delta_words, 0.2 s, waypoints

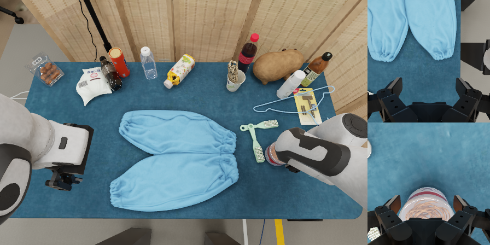R 412 783 172, 0 100 0, -33 0 -94, 85. L -259 526 100, 2 100 0, -7 1 -100, 85. Camera 837, 0 93 37, 100 0 0

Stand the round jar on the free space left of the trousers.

R left 11 down 1 away 3 cw 1
